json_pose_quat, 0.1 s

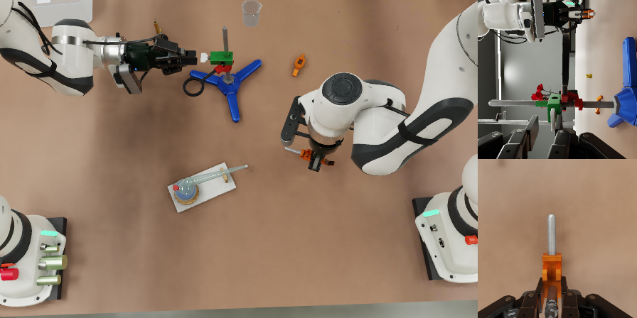R 180 -213 53, 1 0 -100, 92 -40 1, 22. L 444 100 150, -8 -100 0, -1 0 -100, 26. Camera -185 -6 1067, 34 0 -94, -5 -100 -2
{"right": {"position": [0.180, -0.213, 0.053], "rotation": [0.002, 0.836, 0.549, 0.002], "gripper": 0.022}, "left": {"position": [0.444, 0.100, 0.150], "rotation": [0.031, -0.022, -0.707, 0.706], "gripper": 0.026}}

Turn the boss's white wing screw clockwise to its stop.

{"right": {"position": [0.193, -0.188, 0.066], "rotation": [-0.011, 0.873, 0.487, 0.010], "gripper": 0.000}, "left": {"position": [0.445, 0.084, 0.146], "rotation": [0.028, -0.026, -0.706, 0.707]}}
